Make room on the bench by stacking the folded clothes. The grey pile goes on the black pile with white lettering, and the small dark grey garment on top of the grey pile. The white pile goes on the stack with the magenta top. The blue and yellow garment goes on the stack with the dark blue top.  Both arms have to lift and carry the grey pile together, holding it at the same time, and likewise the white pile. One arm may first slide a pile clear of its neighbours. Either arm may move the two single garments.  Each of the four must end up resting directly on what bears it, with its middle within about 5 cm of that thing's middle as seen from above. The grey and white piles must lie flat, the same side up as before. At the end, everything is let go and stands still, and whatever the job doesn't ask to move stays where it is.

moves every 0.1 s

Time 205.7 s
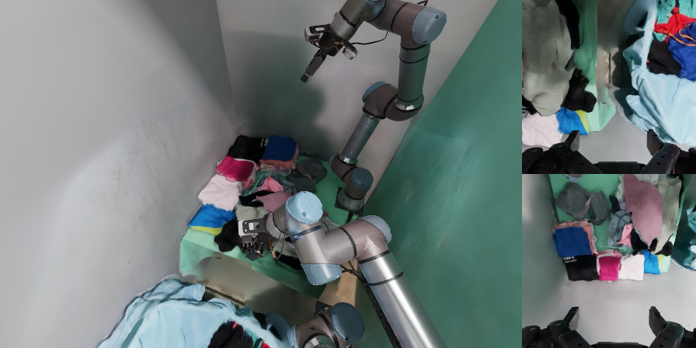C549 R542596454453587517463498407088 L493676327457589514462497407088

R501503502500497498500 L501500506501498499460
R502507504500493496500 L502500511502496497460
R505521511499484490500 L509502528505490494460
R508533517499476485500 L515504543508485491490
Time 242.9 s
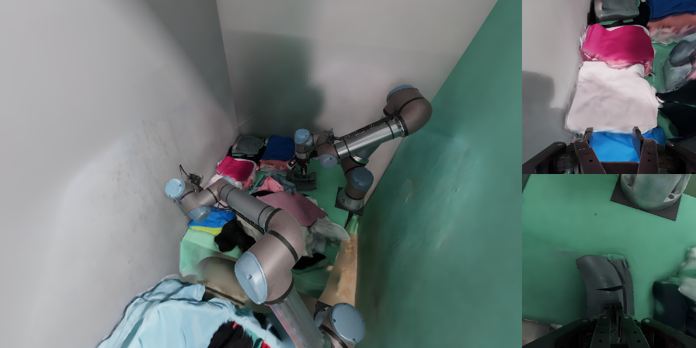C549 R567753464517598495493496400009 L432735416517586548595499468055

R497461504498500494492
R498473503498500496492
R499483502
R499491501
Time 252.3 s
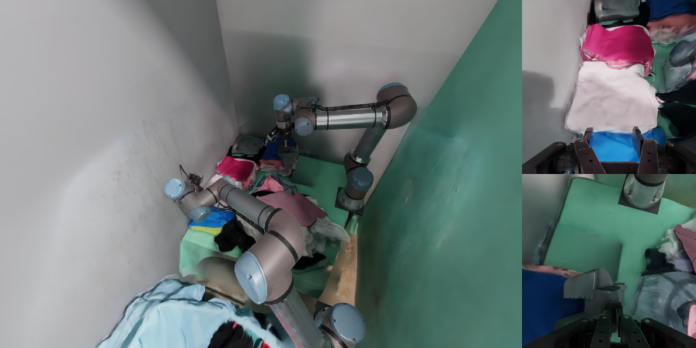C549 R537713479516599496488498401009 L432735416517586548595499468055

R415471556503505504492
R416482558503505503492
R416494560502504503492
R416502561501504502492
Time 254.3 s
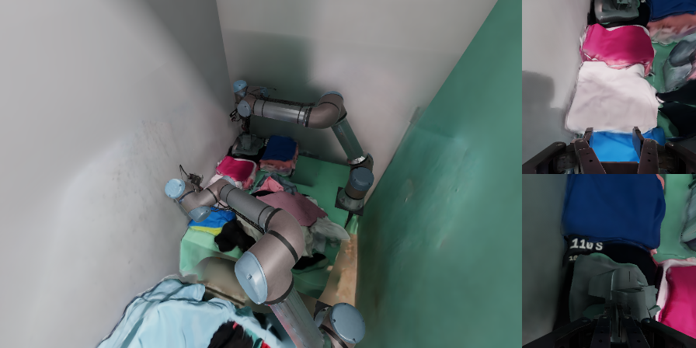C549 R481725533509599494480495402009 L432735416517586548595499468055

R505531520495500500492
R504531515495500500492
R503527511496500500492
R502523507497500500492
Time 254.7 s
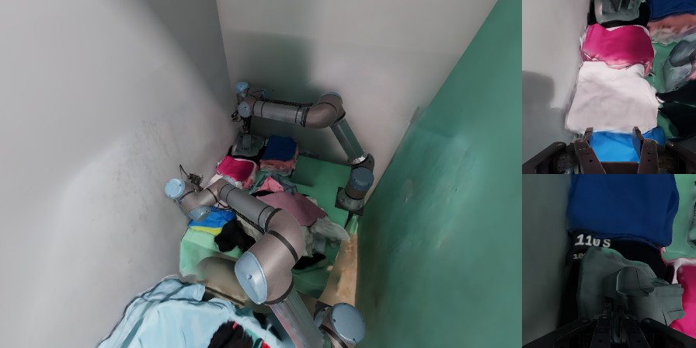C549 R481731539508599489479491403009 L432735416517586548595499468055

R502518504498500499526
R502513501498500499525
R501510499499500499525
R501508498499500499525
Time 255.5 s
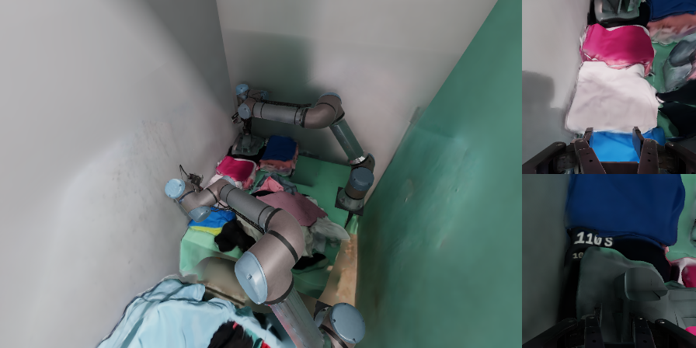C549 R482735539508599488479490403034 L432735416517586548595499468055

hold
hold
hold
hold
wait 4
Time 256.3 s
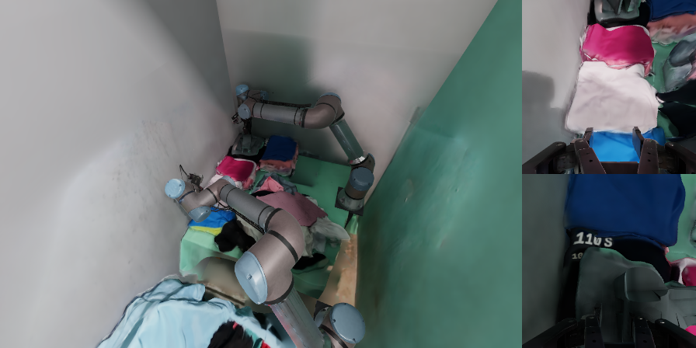C549 R482735539509599488479490403034 L432735416517586548595499468055

R499499499500500500466
R499499497500500500466
R499498496500500500467
R499498495
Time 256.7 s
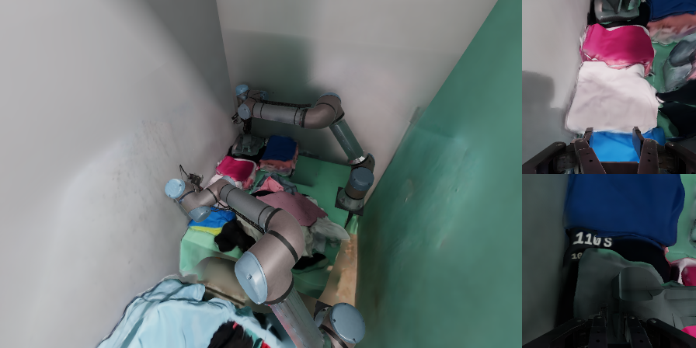C549 R482735539509599487479489403019 L432735416517586548595499468055

R499498496500500500481
R499498498500500501491
R499497498500500501492
R499496499501500501492
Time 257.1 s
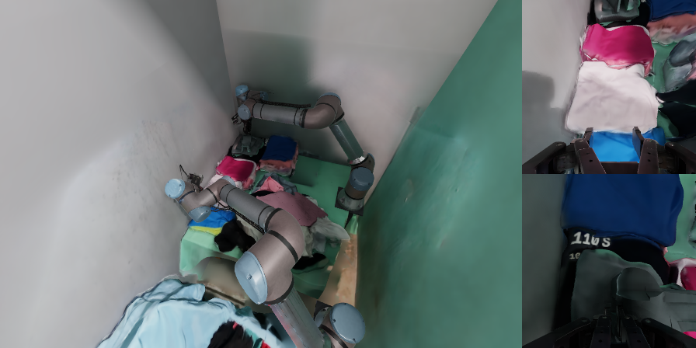C549 R482736538509599487479489403009 L432735416517586548595499468055

R499496499
R499496500
R500497500
hold
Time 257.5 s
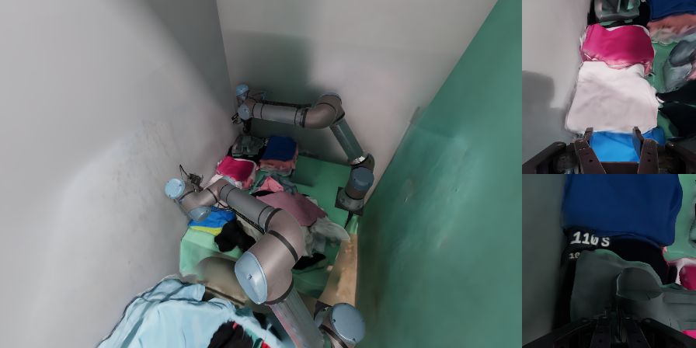C549 R482735538508599488479490403009 L432735416517586548595499468055

hold
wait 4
R500499502
R499498504501500499492
R499495508504500499492
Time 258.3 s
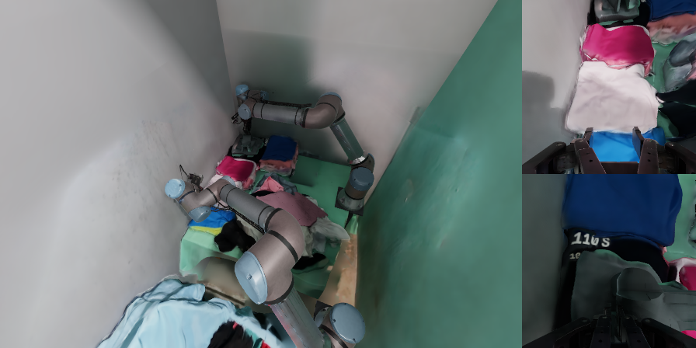C549 R482734538508599489479490403009 L432735416517586548595499468055

R498493513507499498492
R498496518510499497492
R497498521513498497492
R498502522514498497492
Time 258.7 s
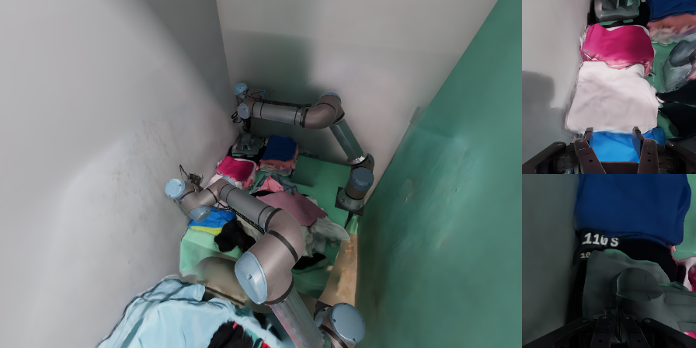C549 R481733542510599496480498402009 L432735416517586548595499468055

R498506521514499497492
R498508516511499498492
R499509512508499498492
R499508507505499499520
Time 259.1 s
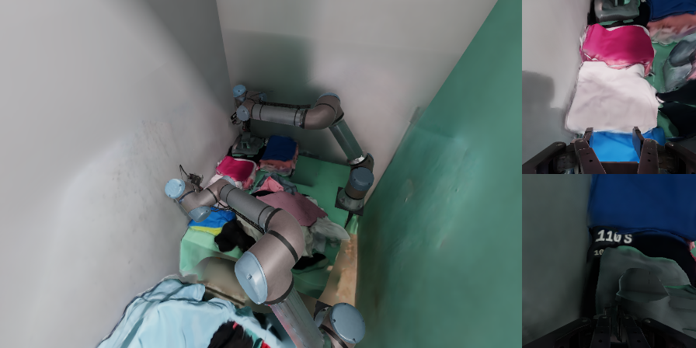C549 R481734547512599506481508402009 L432735416517586548595499468055

R500506504503500499520
R500504502502500499520
R500503501501500499520
R500503500500500500509
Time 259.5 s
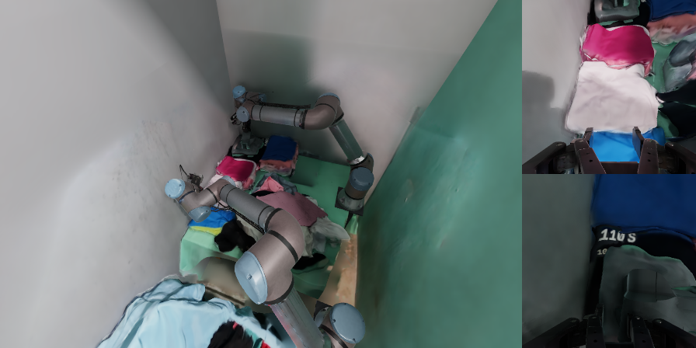C549 R481734547512599508481510402029 L432735416517586548595499468055

R499503499
R500503499
R499502499
hold
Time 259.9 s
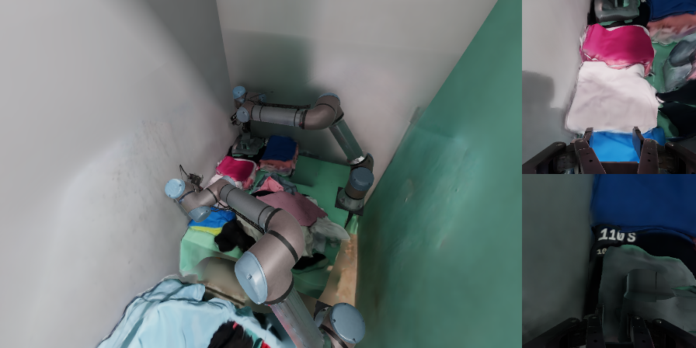C549 R481735547512599508481510402029 L432735416517586548595499468055

hold
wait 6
R501495500
R501491500
R500480500
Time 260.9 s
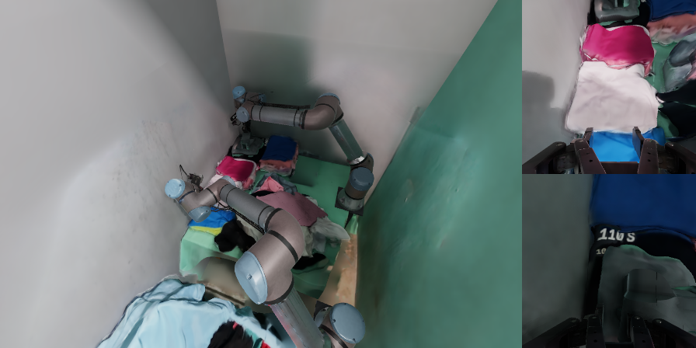C549 R481735547512599508481510402029 L432735416517586548595499468055

R500470500
R499458495501506501471
R498450490501511501471
R493450475502524503471
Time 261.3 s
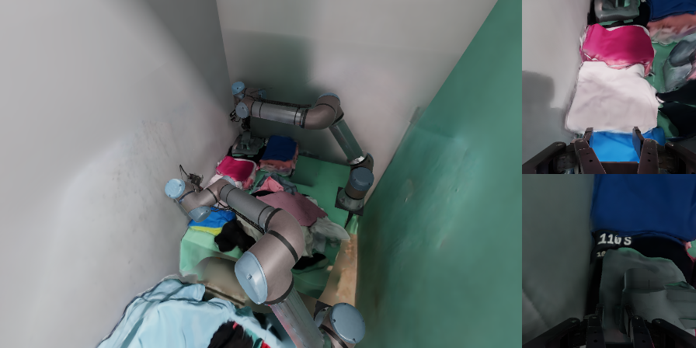C549 R481727546513599507478510403021 L432735416517586548595499468055

R489453461502534504490
R482463440502546506486
R476472423502555507500
R469483406502560507500
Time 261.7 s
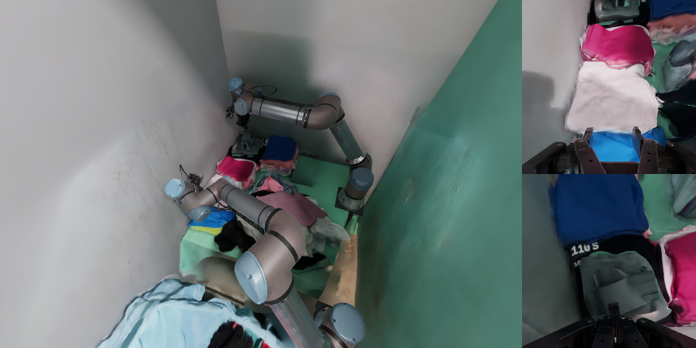C549 R477718533511599505446510417000 L432735416517586548595499468055

R464492395502563507500
R460500387501562507500
R457506383501561506500
R456513382501561506500
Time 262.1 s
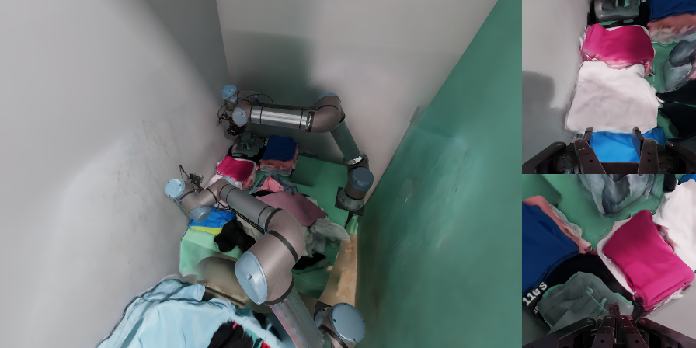C549 R467718507507600502411507455000 L432735416517586548595499468055

R455518381501560506500
R455525385501562505500
R456530388501563505500
R461532401501559504500
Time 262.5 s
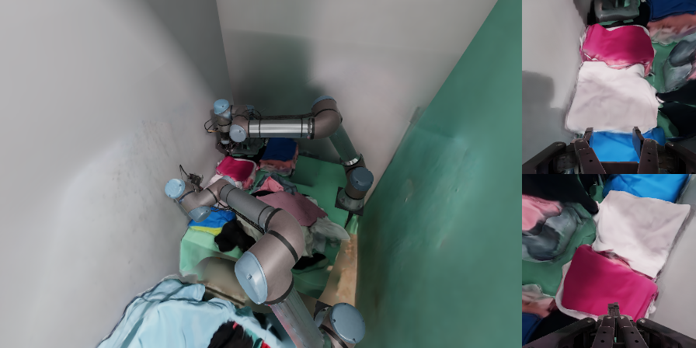C549 R457722483503600500400503498000 L432735416517586548595499468055

R466534413501556503500
R474530435500545502500
R481525452500535502500
R489517470500523501500
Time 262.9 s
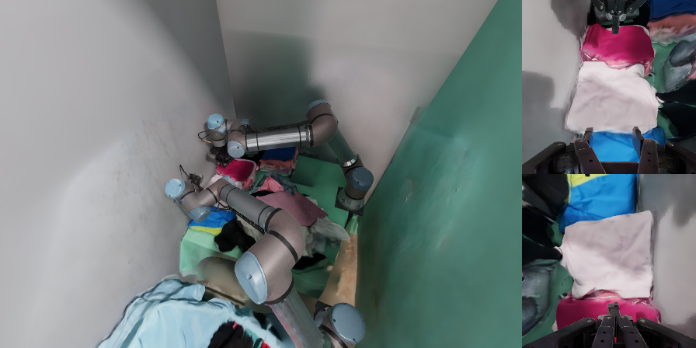C549 R449730462501600500410501543000 L432735416517586548595499468055

R494511483500514501500
R497506491500507501500
R499503496500503500500
R499502498
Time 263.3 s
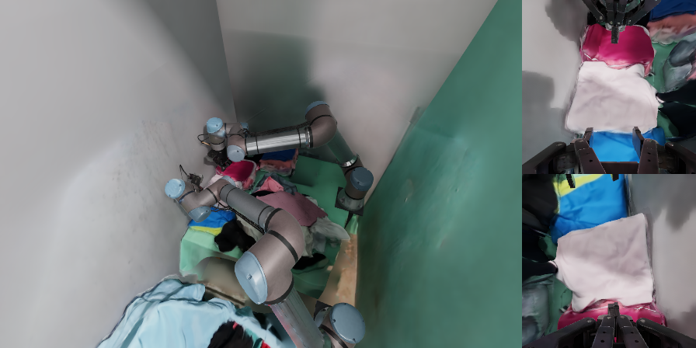C549 R448732459500600500414500550000 L432735416517586548595499468055

hold
hold
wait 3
R501505503 L501506501
R503511505 L501511502
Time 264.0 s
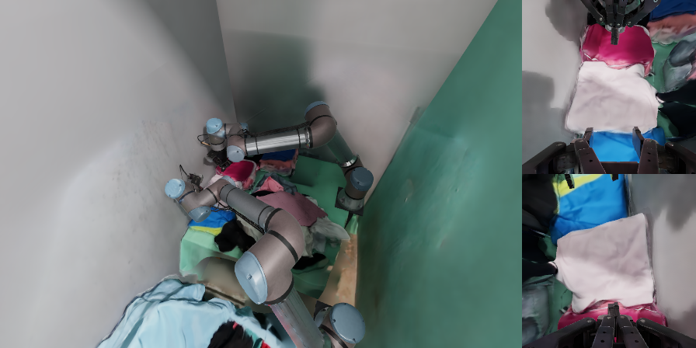C549 R448732459501600500414501551000 L432735416517586548595499468055

R506526511 L502525504500499500500
R509540517 L503538506499498500500
R510549521500499500500 L503549507
R511555523 L503554508
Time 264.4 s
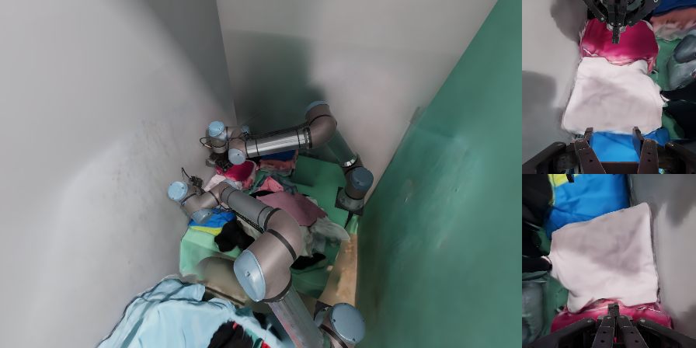C549 R449740462500600500414500550000 L432742417516586548595500469055

R511552522 L503554508
R510549520 L503552507
R509543516 L503547506
R507538512 L503543505
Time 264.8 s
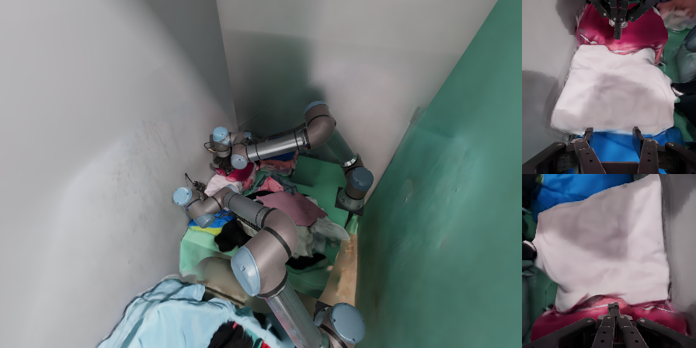C549 R452752467500600500413500550000 L433754419516586548595500469055

R505534508 L502538504
R504531505 L502535504
R503529504 L502532504
R502529502 L502529504
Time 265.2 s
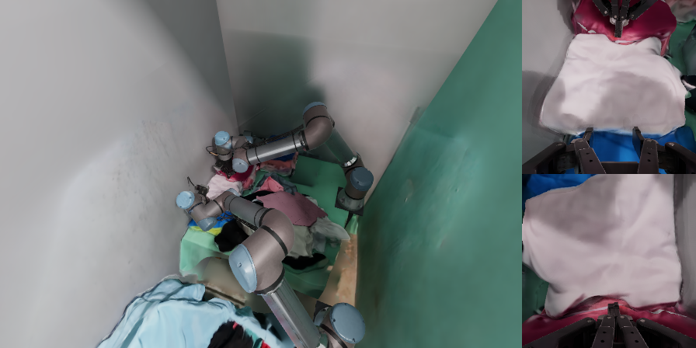C549 R452759468500600500413500550000 L433762420516586548595500469055

R502525502 L502524503
R503524502 L502520503
R502518500 L502514504
R499510498 L503510507
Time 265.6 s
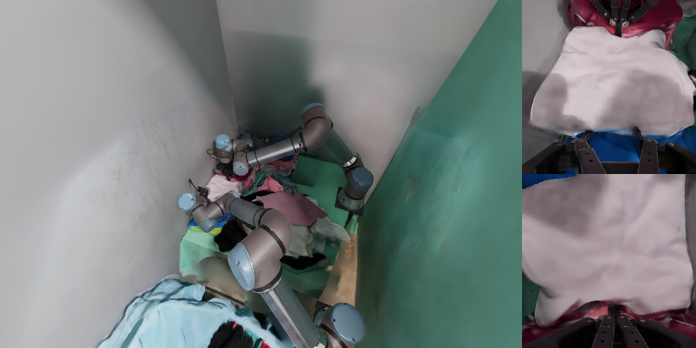C549 R452764468500600500413500550000 L434767421516586548595500469055

R498506496 L503506508
R497504494 L503504509
R497502495 L502502508
R498500496 L501502506
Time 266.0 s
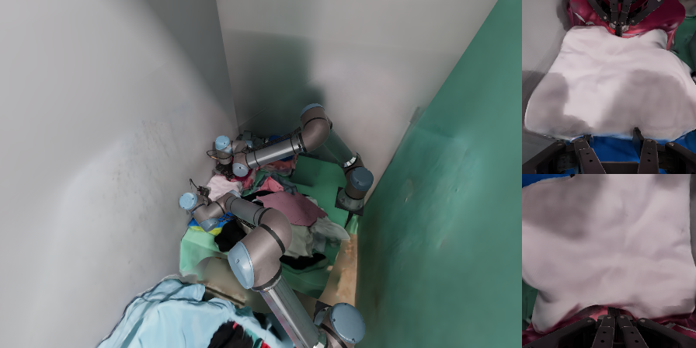C549 R452765467501600500413501550000 L434767423516587547595499469055

R499500497 L501502504
R499500498 L501501503
L501502502
L501502502
L501501502
L501501502
L501501502
L501501502
L501501502
L501501502
L501501502
L501501502
R499500498 L502501503
R498500496 L502501505
R498496496 L502497504
R498492496 L502493504
R498483495 L502485503
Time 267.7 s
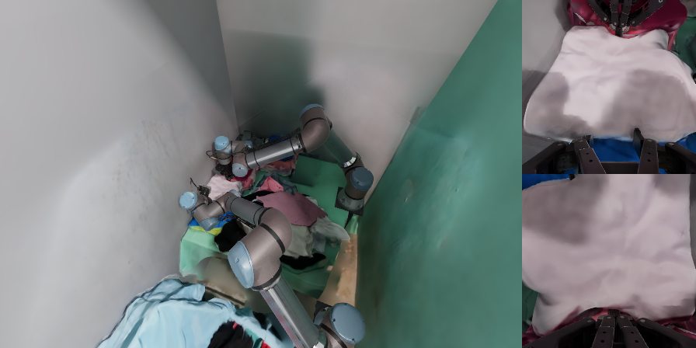C549 R451765467501600500413501550000 L434767423516587547595499470055

R498475495 L502476502
R498464495 L501464503
R498455495 L501455503
R498446496 L501446504
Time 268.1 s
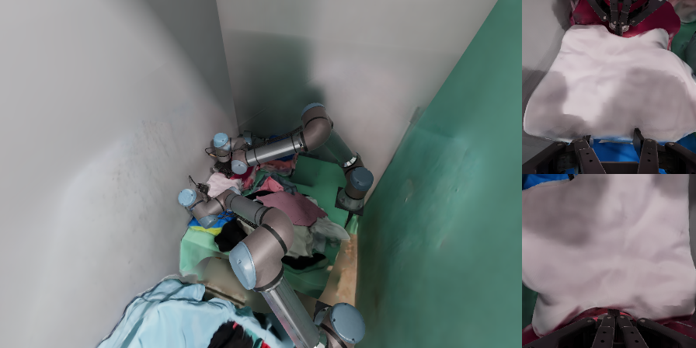C549 R451758466501600500414501550000 L434761423516587547595499470055

R499439496 L501438504
R499436496 L502435505
R500435497 L502434505
R500445497 L502444505
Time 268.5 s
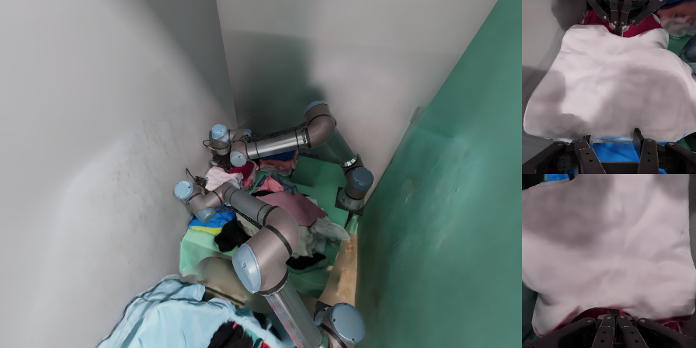C549 R451744466501600500414501550000 L434747423516587547595499470055

R500454497 L503454505
R500469497 L503468505
R499479497 L503479505
R499487497 L503486505
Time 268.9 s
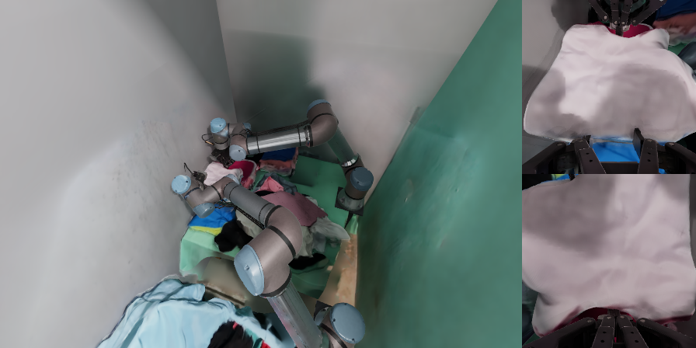C549 R451737466501600500414501550000 L434739423516587547595499470055

R499492497 L503491505
R499494497 L503493505
R499495497 L503494505
R499496497 L503495505
R499496497 L503495505
R499496497 L502495505
R499496497 L503496505
R499497497 L503496505
R500497497 L503496505
R500497497 L503496505
R500497496 L503496505
R499497496 L503496505
R499497496 L503496505
R501497501 L504496509
R503497506 L506496514
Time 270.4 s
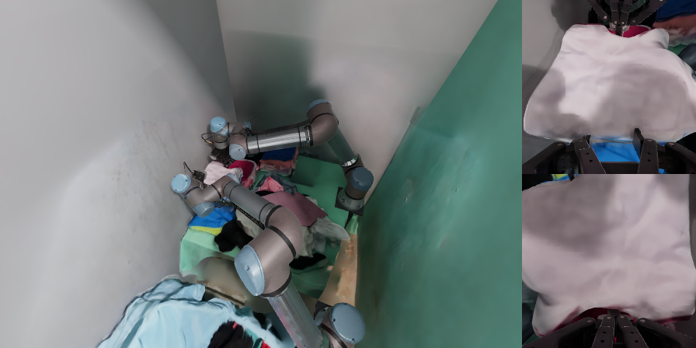C549 R451736467501600501414501550000 L434738424516587547595499470055

R509497520 L512496528
R515497532 L517497540
R520498545 L523499554
R524498555 L527499564
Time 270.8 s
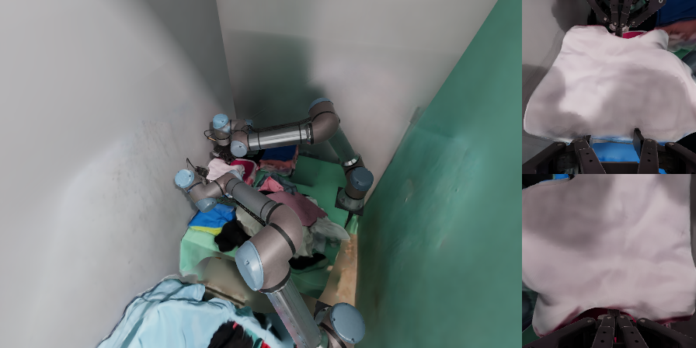C549 R454735474501600501414501550000 L437738431516587547595499470055

R527498562 L530499570
R529498565 L532499573
R528500564 L531501572
R527503562 L531504570
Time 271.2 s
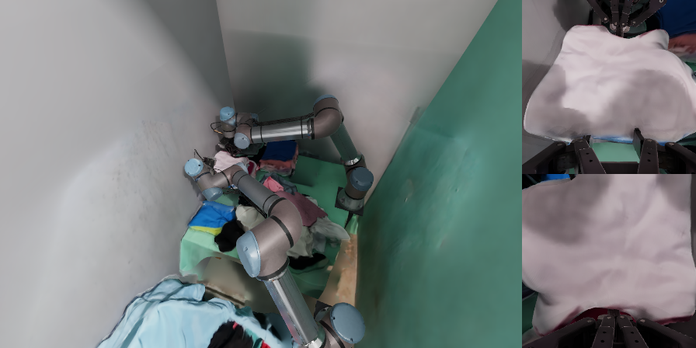C549 R461736490501600500414501550000 L443738447516587547595499470055

R524508554 L527509562
R520512546 L524513554
R515516533 L519517541
R510518522 L514520530
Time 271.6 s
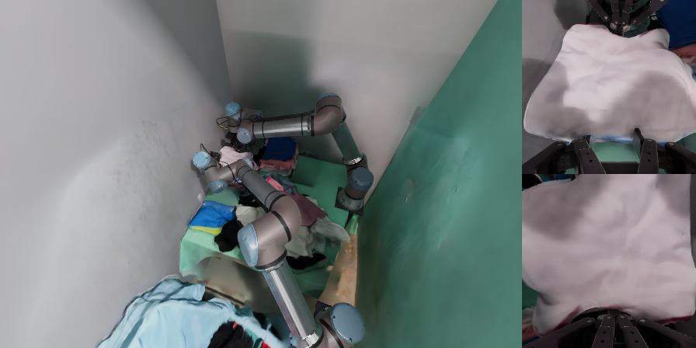C549 R466738502501600501414500550000 L448741459516587547595499470055

R506520512 L510520520
R503521505 L507520513
R502518501 L505516509
R501514499 L504513507
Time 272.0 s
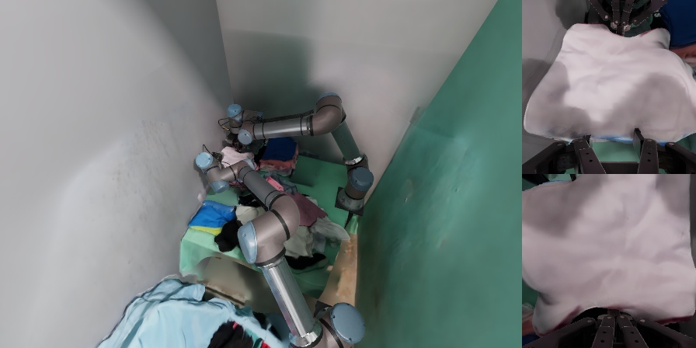C549 R467742505501600501414500550000 L449745462515587547595499470055

R502510501 L503509501
R503506503 L502506496
R505504505 L500504491
R506502508 L499502487
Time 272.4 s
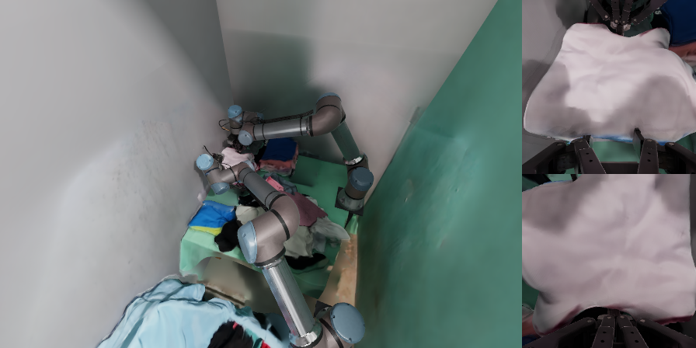C549 R467744506500600500413500550000 L450747462516587547595499470055

R506501508 L498500488
R505501506 L497499490
R503500505 L498498494
R503500503 L499498497
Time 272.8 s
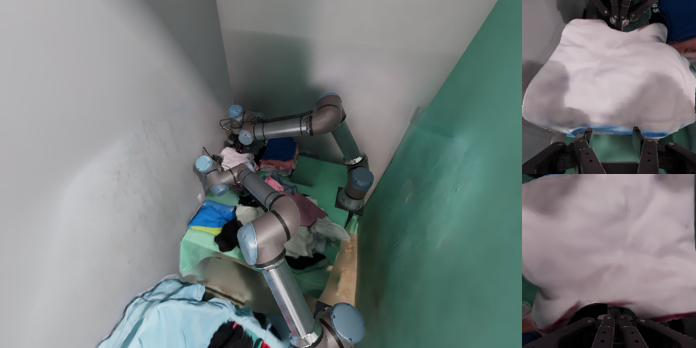C549 R468744507501600500413501550000 L449747459516587547595499469055

R502499502 L499499498
R502499502
R501499502
R501499501
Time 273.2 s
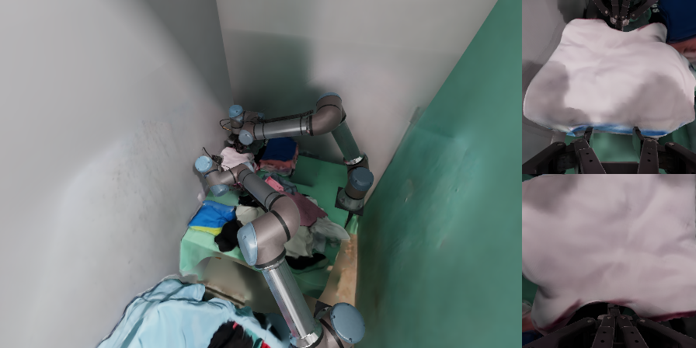C549 R469745507501600500413501550000 L449747459516587547595499469055

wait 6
R500496500 L500497499
R500492500 L499494497
R500482501 L498487493
R500471501 L496480489
R499457500501497501500 L493470479500502502500
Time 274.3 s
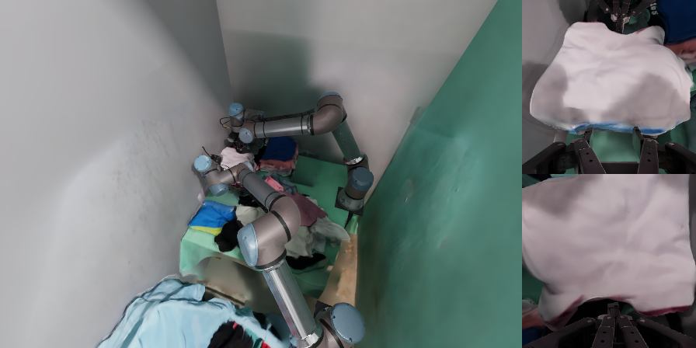C549 R469741507501600500413501550000 L449744457516587547595499469055

R499446498501494501500 L491462470500504504500
R496440490501485501540 L489455453501511507485
R493437482501478500540 L488450438501517511485
R488441468502469500540 L490448418501524515485
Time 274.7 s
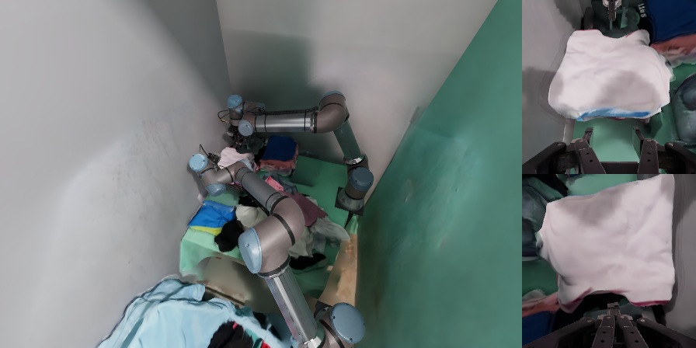C549 R468728505500600501409500541007 L446734448515587547592505462048

R484445456502462500540 L492446402502530518490
R479456442502459501535 L497447388502532520500
R475464432502457501521 L501448379502533520500
R472475422502458501510 L507450374502533520500
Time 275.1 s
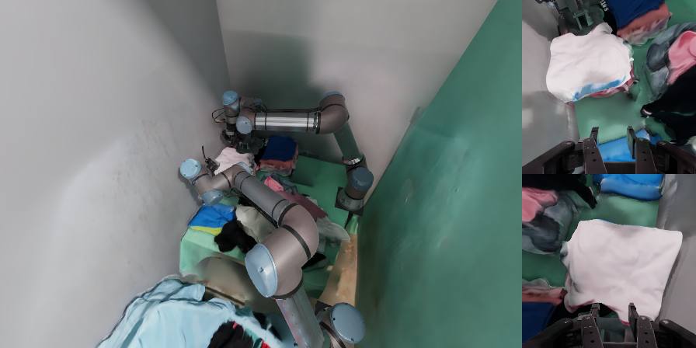C549 R463716493499600502400499509045 L445721423513588545578519440040

R470483416502459501509 L511452371502532520500
R468491410502461501500 L516454370502531519500
R466496406502462501500 L519456370502530519500
R465503402502462500500 L523457370502530518500
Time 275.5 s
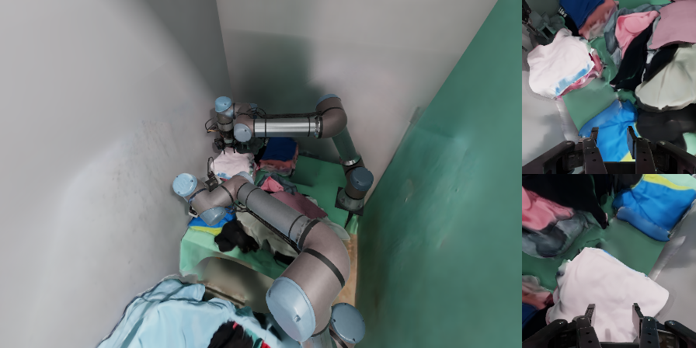C549 R456713472497600503403498476050 L448709392510589544556532423040

R463510398502462500500 L526458370502530518500
R462517394502461500500 L530460371502530518500
R461521391502461500500 L534461371502531518500
R459528388502459500500 L539462374502532519500
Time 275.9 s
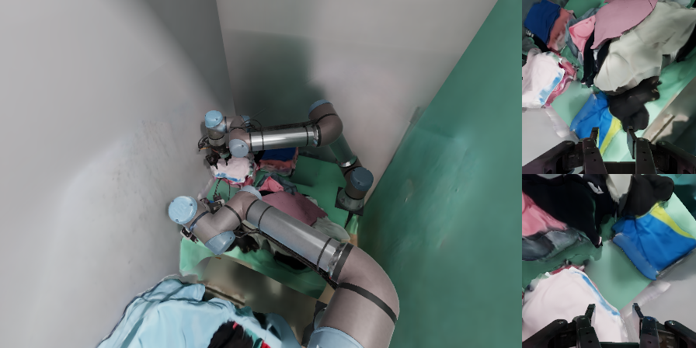C549 R447716447496600504415498447050 L454699360507590543529540413040

R458533385502458500500 L543464376502533520500
R457541384503456501500 L548467384502534521500
R457547383503455501500 L553471391502536522500
R461549393503457501500 L552477407502534521500
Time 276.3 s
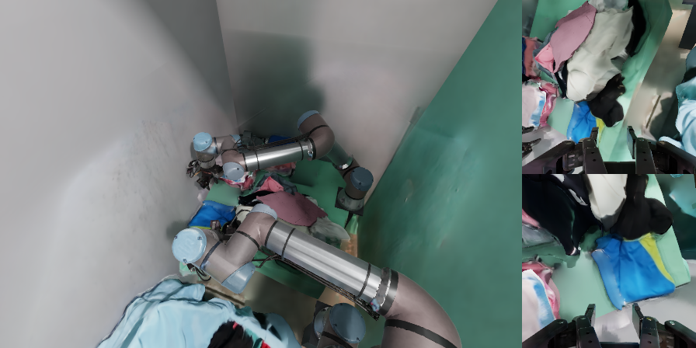C549 R437724420494600504440499420050 L465690332503590543496544410040

R464550403502459500500 L551482422502532520500
R472542424502467500500 L542488443501526516500
R479535442501474500500 L534492460501520512500
R486525463501483500500 L523496475501513508500
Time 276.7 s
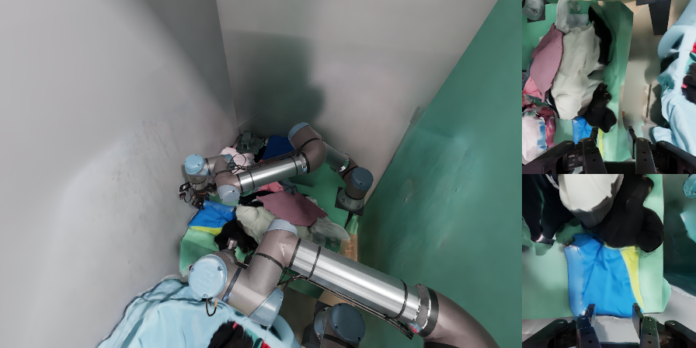C549 R430734401492600503465501406050 L476686316501590544470542415040

R492516478501489500500 L514498486500508504500
R496510488500494500500 L507500493500504502500
R498506494500497500500 L503500496
R499504497 L502501498
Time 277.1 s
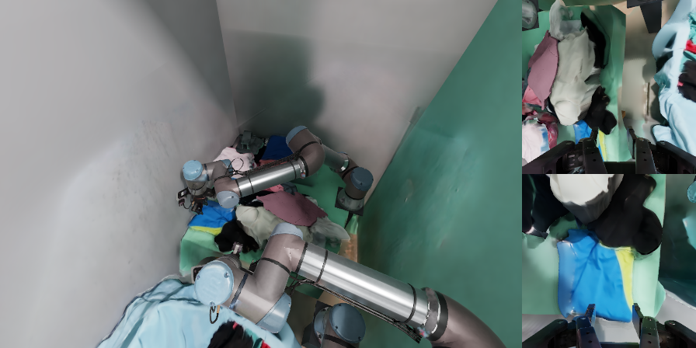C549 R428736397492600503472501404050 L478686314500590544464542416040

R499504498
R500503499
R500503499
hold
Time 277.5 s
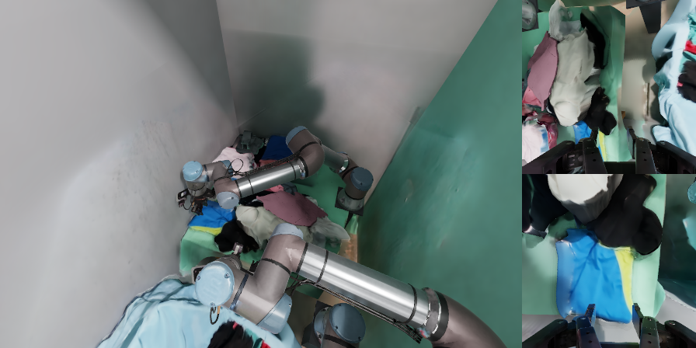C549 R428737396492600503472501404050 L479686314500590544464542416040

hold
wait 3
R500505498
R501511496
R502526490
